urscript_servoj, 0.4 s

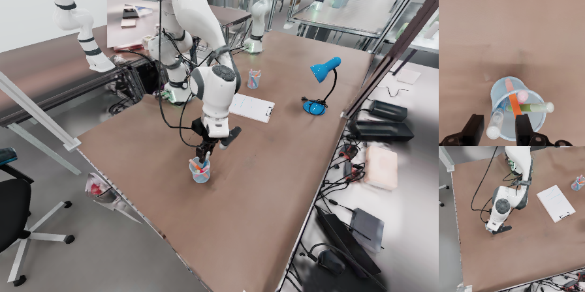R joints -9 24 -21 -110 -7 134 -29, 532 -344 125, -9 -21 -97, 12 -97 20, 38. Camera 820 -624 699, -38 49 -78, 79 61 0
servoj([-0.1588, 0.4149, -0.3688, -1.9188, -0.1158, 2.3353, -0.5112])
rq_move(101)

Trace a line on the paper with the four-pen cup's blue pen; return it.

servoj([-0.1352, 0.3260, -0.3691, -1.8866, -0.1432, 2.2114, -0.4946])
rq_move(9)
